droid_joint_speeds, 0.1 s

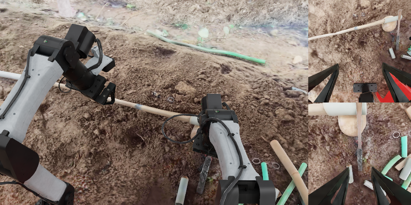R joints 33 115 102 -59 6 19, 392 -26 501, 31 8 -95, 23 -97 0, 50. L joints 13 77 96 -84 6 11, 272 312 667, 43 0 -90, 2 -100 1, 98. Camera -135 -170 1240, 58 40 -71, 57 -82 0

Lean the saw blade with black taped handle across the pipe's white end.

done
